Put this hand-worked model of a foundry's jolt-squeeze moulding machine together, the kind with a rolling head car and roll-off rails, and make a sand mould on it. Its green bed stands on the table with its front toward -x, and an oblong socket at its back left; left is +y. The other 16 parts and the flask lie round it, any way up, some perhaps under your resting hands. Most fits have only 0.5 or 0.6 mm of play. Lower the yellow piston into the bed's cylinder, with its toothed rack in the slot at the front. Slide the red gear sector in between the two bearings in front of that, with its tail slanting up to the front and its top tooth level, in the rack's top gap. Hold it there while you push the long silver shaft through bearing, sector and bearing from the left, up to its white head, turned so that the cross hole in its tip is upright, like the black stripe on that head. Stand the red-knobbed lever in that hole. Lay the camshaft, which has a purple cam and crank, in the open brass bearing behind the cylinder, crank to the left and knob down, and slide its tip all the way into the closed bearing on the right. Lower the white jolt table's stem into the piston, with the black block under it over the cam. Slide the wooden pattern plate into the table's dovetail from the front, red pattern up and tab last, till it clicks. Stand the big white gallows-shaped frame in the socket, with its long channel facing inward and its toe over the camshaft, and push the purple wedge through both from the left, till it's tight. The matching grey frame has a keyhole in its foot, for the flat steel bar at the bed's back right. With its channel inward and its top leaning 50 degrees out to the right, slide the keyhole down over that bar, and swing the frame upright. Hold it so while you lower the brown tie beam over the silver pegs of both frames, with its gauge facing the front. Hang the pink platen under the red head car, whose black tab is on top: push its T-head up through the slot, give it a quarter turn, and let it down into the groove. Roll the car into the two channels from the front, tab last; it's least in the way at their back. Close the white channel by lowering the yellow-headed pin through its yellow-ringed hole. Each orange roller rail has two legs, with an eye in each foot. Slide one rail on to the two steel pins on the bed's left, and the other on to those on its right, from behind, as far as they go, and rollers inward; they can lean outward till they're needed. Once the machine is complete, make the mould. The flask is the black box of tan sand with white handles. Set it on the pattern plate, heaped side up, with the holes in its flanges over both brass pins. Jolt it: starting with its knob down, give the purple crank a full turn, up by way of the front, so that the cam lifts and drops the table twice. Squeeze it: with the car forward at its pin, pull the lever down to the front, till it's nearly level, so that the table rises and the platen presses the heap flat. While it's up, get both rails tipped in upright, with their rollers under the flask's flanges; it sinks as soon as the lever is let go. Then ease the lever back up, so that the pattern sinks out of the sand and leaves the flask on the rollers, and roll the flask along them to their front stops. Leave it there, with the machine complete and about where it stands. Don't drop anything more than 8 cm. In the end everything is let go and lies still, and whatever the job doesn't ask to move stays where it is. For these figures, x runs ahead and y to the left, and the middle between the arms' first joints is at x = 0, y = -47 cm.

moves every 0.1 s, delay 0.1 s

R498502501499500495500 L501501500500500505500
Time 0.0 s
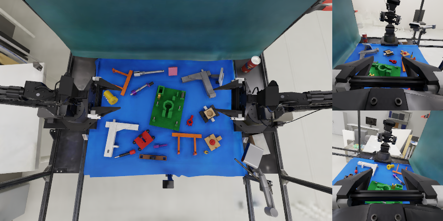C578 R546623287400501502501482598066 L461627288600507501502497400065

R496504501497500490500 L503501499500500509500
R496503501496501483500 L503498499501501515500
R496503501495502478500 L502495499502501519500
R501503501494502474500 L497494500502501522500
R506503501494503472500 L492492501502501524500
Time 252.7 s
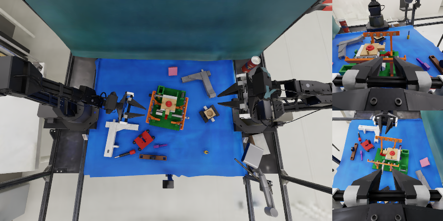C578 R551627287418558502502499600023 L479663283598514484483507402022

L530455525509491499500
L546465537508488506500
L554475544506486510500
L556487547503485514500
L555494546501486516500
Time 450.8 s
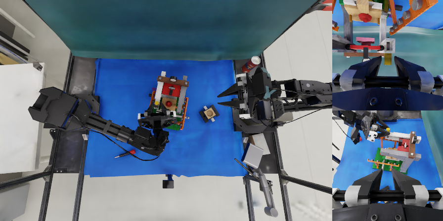C578 R551627287419558502501498600020 L493652290494550586400500493028

L502489483500500500513
L503482475498500494507
L504478471496499488500
L506476482491496475500
L507474493486493465500
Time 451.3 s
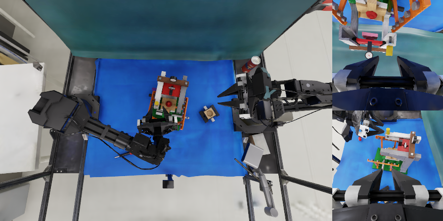C578 R551627287419558502501498600020 L494646281499554584401513490041

L507472501481490458500
L505475503478488457500
L499494494473483462500
L495512482469481467500
L488533469468479477500
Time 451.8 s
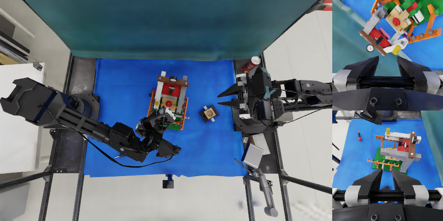C578 R551627287419558502501498600020 L496641278522574564431558456041

L482544461467478484500
L477547458471478492500
L475546458474479497500
L472543460477480501500
L471543462479479503500
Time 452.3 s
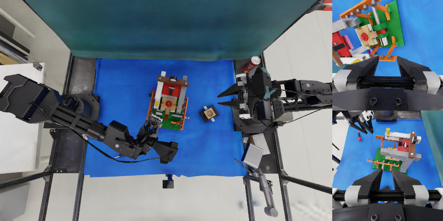C578 R551627287419558502501498600020 L489659263517591538460541418041

L467543461481477506500
L464546460481475508500
L458548458482471511500
L455547458483467512500
L457540463486469513500
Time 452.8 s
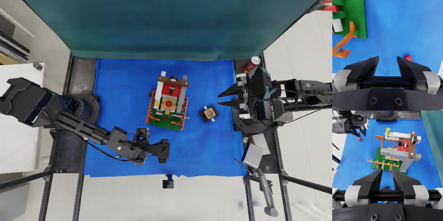C578 R551627287419558502501498600020 L473679244496599510500510401041

L462533468489472512500
L471524477493479510500
L477518484495485508500
L486510492497491504500
L491507497499496503500
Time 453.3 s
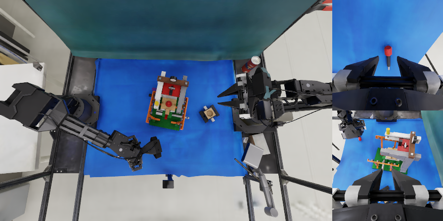C578 R551627287419558502501498600020 L464687235483599496528501404041

L494505499
L494504499
L495504499
L495504500
L495503500
L498502500
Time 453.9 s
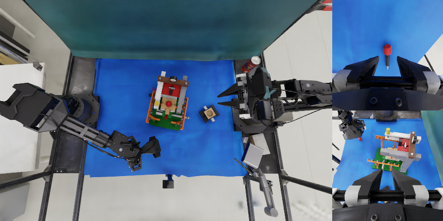C578 R551627287419558502501498600020 L462688234482598495530501405041

L498502500
hold
hold
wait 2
L499507500
L498514500
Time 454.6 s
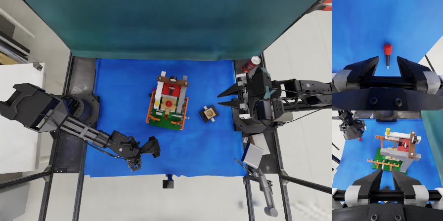C578 R551627287419558502501498600020 L462689234481598495530501405041

L498515500
L498514500
L498512500
L498510500
L498509500
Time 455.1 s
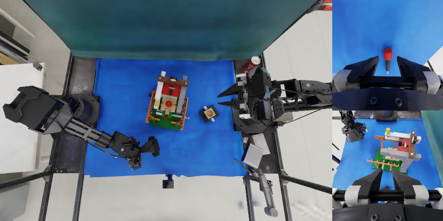C578 R551627287419558502501498600020 L461695234481598495531501405041

L499508499
L499509500
L499506500
L498504500
L499504500
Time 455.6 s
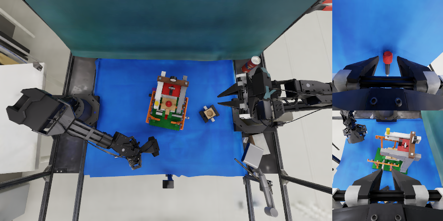C578 R551627287419558502501498600020 L460698234481598495531501405041

L499503500
hold
hold
hold
hold
hold
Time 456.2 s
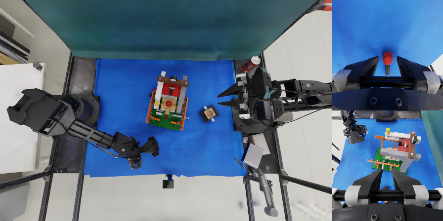C578 R551627287419558502501498600020 L460698234481598495531501405041

hold
hold
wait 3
L500500500500500499460
L500500500500500499460
L500500500500500499474
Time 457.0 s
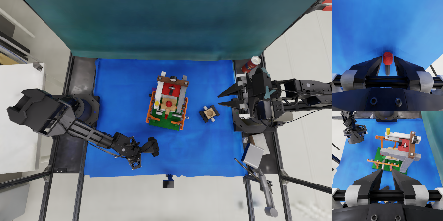C578 R551627287419558502501498600020 L460699234482598495531501405021

L500500501500500500480
L500499501500500499480
L500499501500500499480
hold
hold
hold
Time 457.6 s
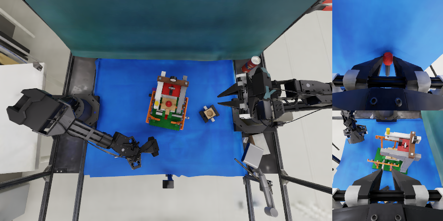C578 R551627287419558502501498600020 L460699234482598495531501405021

hold
R487497495495501505511 L501487500
R475494491490503509511 L501475500
R459490482482503515506 L514458501494494495490
R449489474477503518500 L528447502489488489490
R446488469472502521500 L543442509484480483490
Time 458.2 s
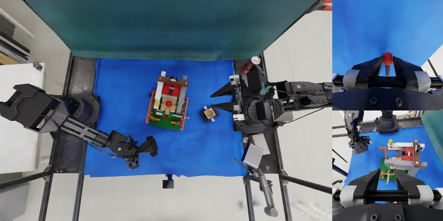C578 R541623284412547498505514599030 L460691235484598493532499405021

R448488465470501522500 L552442516481476480490
R455488464467500522500 L553443523480475478490
R461489464466499521500 L548444527482476478490
R470490464466496521500 L545443530484477477490
R477492465467495521500 L541443531485479477490
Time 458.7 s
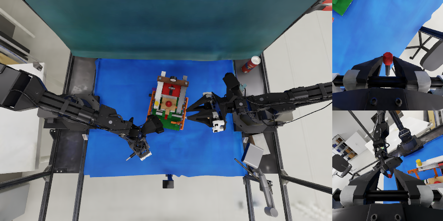C578 R519618271401511487496561579030 L480667243520593468555463425021

R487494469471494518500 L538441533487481477490
R494495472475493516500 L536441534489482477490
R499497480483494512500 L535438533492484477490
R502499485488496508500 L534436531493486476490
R503499491494497504500 L535430525496489475490
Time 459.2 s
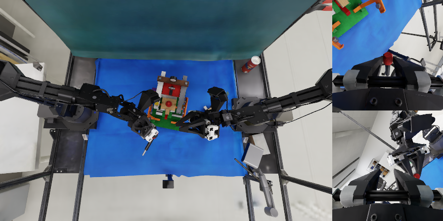C578 R512616260404480483474584548030 L494643257557574464555434449021

R504500494498498502500 L535426521498491474490
R504500496 L530431517499493476490
R505500497 L525438514499495479490
R505499496 L519450512500496484490
R505500497 L515460510500496487490
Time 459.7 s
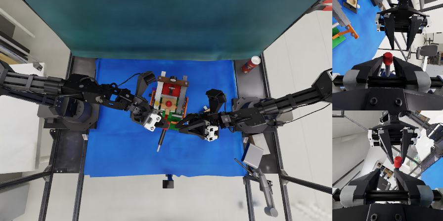C578 R512616259404477482472585544030 L505617264581550470535417456021

R504498497 L510473507500497491490
R503497498 L507481505499498494490
R503498499 L506486504499499496490
R501499499 L506487503499499497490
L506487504500499497490
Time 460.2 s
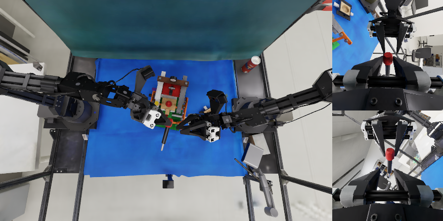C578 R513616258404477481471585544030 L506613264584546471532416457021

L506490504500499497490
L504492504
L503497503
L502500501
hold
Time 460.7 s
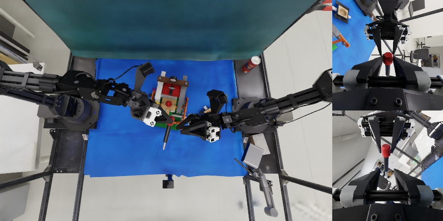C578 R513616258404477481471585545030 L507609266585544472530415457021

hold
hold
L501502499
hold
hold
hold
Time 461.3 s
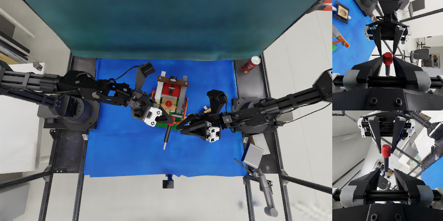C578 R513616258404477481471585545030 L507610266585544472530415457021

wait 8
R495497498499501500500
R490496494
R485494493
R484495494
R486495497
R488496499
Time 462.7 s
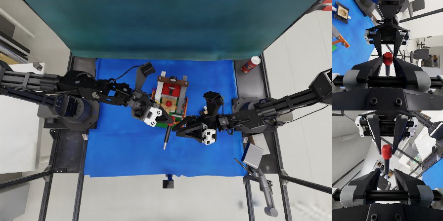C578 R508615256404477482471585544030 L507610266585544472530415457021

R491497500
R492496500
R491495500
R491497501
R491496501
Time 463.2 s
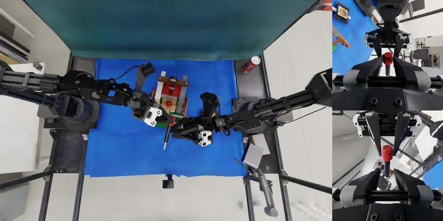C578 R505614255404477481471585544030 L507610266585544472530415457021

R492496502
R494497502
R496497503
R497497503
R497497503
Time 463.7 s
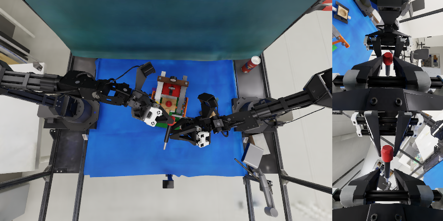C578 R504614254404477481471585544030 L507610266585544472530415457021

R497498503
R498500502
hold
hold
hold
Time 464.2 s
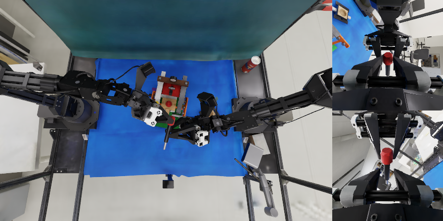C578 R503614255404477482471585544030 L507610266585544472530415457021

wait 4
R500500500499500500470
R500500500499500500470
R500499500499500500483
R500499499500500500489
R500500499500500500489
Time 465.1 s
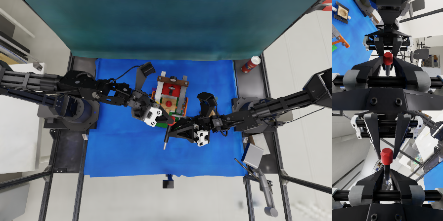C578 R503614255404477482471585544012 L507610266585544472530415457021

R500500500500500500489
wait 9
L499500500500500500516
L499500500500500500516
L500500500500500500513
hold
hold
hold
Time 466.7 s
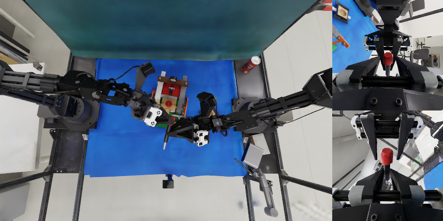C578 R503613255404477482471585544012 L507610266585544472530415457036

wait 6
L493496502
L486492505
L478489508
L474491511
L478495511
L483499509
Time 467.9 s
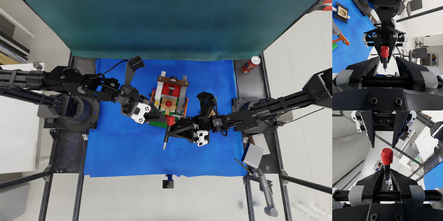C578 R503613255404477482471585544012 L500604267586542471528414457036

R506508509508501500490 L490504505
R512517517517502499490 L496506504
R523528529527503499490 L503518500508503505500
R531537534534503498490 L508528496515507507500
R539545533537502497490 L514542491526513510500
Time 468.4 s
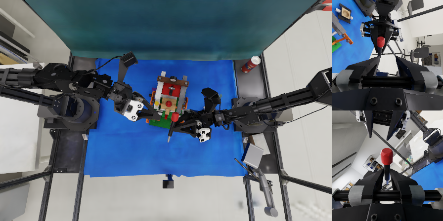C578 R508621261404483479474573563012 L498605268585545472529417453036

R543550530538501496490 L518548487533518512500
R546553524537499494490 L519554487538521514500
R548555521535497493490 L519558489541523515500
R547559517534495491490 L518557494542524515500
R545562515534493490490 L516554497542524515500
